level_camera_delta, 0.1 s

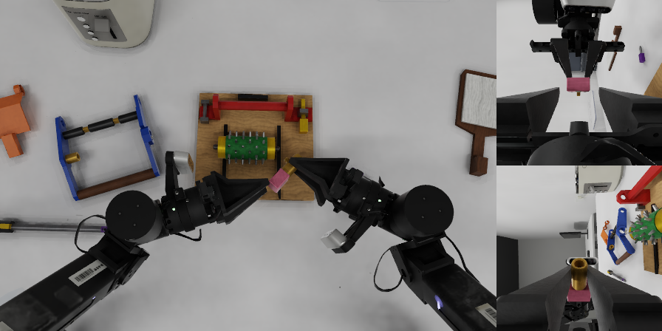R 75 582 145, -89 2 46, 0 100 -4, 18. L 21 582 107, 95 2 31, -1 100 -4, 49. Camera 759, 0 97 24, 100 0 0

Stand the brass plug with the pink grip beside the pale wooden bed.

R500500500500500500482 L509499503499500499501
